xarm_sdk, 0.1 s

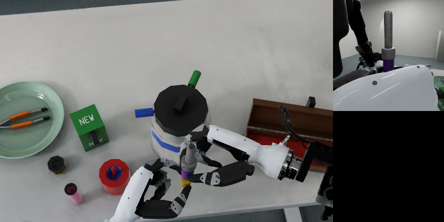R 315 13 230, -37 92 9, 93 38 1, 17, tips -26 119 185, -32 163 205, -38 125 157, -59 130 148, -79 136 140. L 318 9 170, 15 -99 4, 99 15 1, 17, tips 10 119 196, 12 171 202, 23 127 151, 45 133 145, 66 138 140. Camera 82 64 888, 47 -4 -88, -8 -100 0
right.set_servo_cartesian([315.2, 13.1, 229.7, 4.1, -84.6, -72.0])
right.set_gripper_position(153)
right.move_thumb(-26.1, 119.0, 184.5)
right.move_index(-32.4, 162.7, 205.3)
right.move_middle(-38.3, 124.9, 157.1)
right.move_ring(-58.6, 130.4, 148.4)
right.move_little(-79.0, 136.5, 140.3)
left.set_servo_cartesian([318.1, 8.5, 170.2, 20.3, 87.8, -61.0])
left.set_gripper_position(154)
left.move_thumb(9.8, 118.7, 195.8)
left.move_index(12.2, 171.2, 202.3)
left.move_middle(22.9, 127.1, 150.6)
left.move_ring(44.5, 132.9, 145.4)
left.move_little(65.9, 137.7, 140.3)

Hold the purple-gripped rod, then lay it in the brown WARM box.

right.set_servo_cartesian([315.3, 13.1, 229.9, 4.1, -84.6, -72.2])
right.set_gripper_position(3)
left.set_servo_cartesian([317.2, 8.5, 157.2, 8.1, 88.1, -73.2])
left.set_gripper_position(0)
left.move_index(12.2, 170.4, 202.2)
